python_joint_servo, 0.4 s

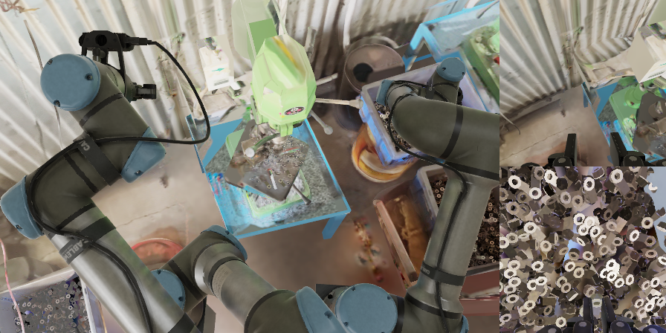R joints -103 -153 -75 -41 92 75, 692 -506 -192, 0 0 -100, -100 -4 0, 11. L joints -45 -53 -110 -85 72 39, 373 281 440, 49 2 -87, 3 -100 0, 33. Camera -92 5 1226, 37 4 -93, 6 -100 -1
right.servo_j([-1.791, -2.678, -1.315, -0.714, 1.599, 1.311])
right.gripper.move(0.011)
left.servo_j([-0.784, -0.927, -1.913, -1.489, 1.250, 0.683])
left.gripper.move(0.033)

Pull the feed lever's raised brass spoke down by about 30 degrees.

right.servo_j([-1.792, -2.677, -1.322, -0.708, 1.597, 1.310])
right.gripper.move(0.029)
left.gripper.move(0.034)
